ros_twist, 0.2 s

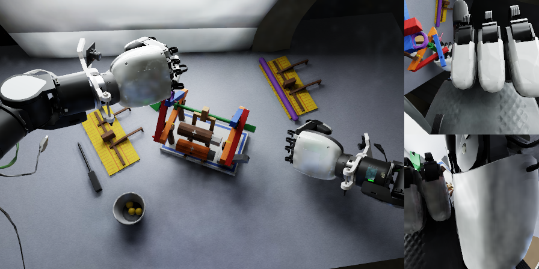R 442 -235 23, 46 -18 -87, -36 -93 0, 12, tips 23 92 79, 27 57 84, 23 74 8, 40 72 -2, 58 70 -13. L 548 123 206, 44 -11 -89, 11 -98 18, 90, tips 30 -133 70, 34 -18 82, 15 -76 6, 30 -74 -6, 46 -72 -18. Camera 166 40 744, 40 -2 -92, -6 -100 0

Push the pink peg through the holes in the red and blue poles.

right_twist: {linear: {x: -0.002, y: -0.003, z: 0.005}, angular: {x: -0.01, y: -0.02, z: -0.01}}
right_gripper: {position: 0.000}
right_thumb: {thumb_x: 0.000, thumb_y: 0.000, thumb_z: 0.000}
right_index: {index_x: 0.000, index_y: 0.000, index_z: 0.000}
right_middle: {middle_x: 0.000, middle_y: 0.000, middle_z: 0.000}
right_ring: {ring_x: 0.000, ring_y: 0.000, ring_z: 0.000}
right_little: {little_x: 0.000, little_y: 0.000, little_z: 0.000}
left_twist: {linear: {x: 0.000, y: 0.000, z: 0.000}, angular: {x: 0.00, y: 0.00, z: 0.00}}
left_gripper: {position: 0.096}
left_thumb: {thumb_x: 0.000, thumb_y: 0.000, thumb_z: 0.000}
left_index: {index_x: 0.000, index_y: 0.000, index_z: 0.000}
left_middle: {middle_x: 0.000, middle_y: 0.000, middle_z: 0.000}
left_ring: {ring_x: 0.000, ring_y: 0.000, ring_z: 0.000}
left_little: {little_x: 0.000, little_y: 0.000, little_z: 0.000}
